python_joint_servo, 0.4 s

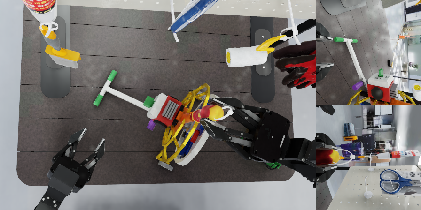R joints -30 -41 52 -101 -48 0 20, 494 17 340, 41 91 0, 91 -41 -1, 30. L joints -3 48 -46 -86 40 -9 -1, 454 219 73, 78 -48 -41, -53 -85 -1, 41. Camera 446 212 856, 12 -19 -98, -1 -98 19
right.servo_j([-0.517, -0.709, 0.909, -1.759, -0.841, 0.002, 0.354])
right.gripper.move(0.030)
left.servo_j([-0.047, 0.845, -0.798, -1.494, 0.704, -0.161, -0.023])
left.gripper.move(0.041)

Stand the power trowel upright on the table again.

right.servo_j([-0.608, -0.759, 0.848, -1.920, -0.948, 0.152, 0.271])
right.gripper.move(0.010)
left.servo_j([-0.190, 0.683, -0.794, -1.255, 0.699, -0.126, -0.073])
left.gripper.move(0.042)
